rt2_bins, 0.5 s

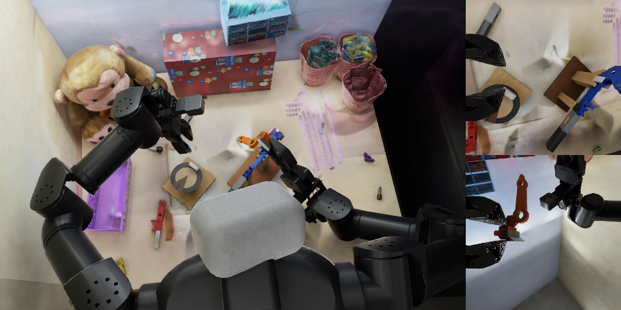R 386 -105 336, 58 51 63, -51 -38 77, 25. L 476 121 155, -17 -31 -94, -98 14 13, 37. Camera 6 15 1266, 35 -2 -93, -10 -99 -2

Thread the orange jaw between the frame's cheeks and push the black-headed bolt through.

0 128 128 128 128 128 128 255 143 160 97 160 113 117 149
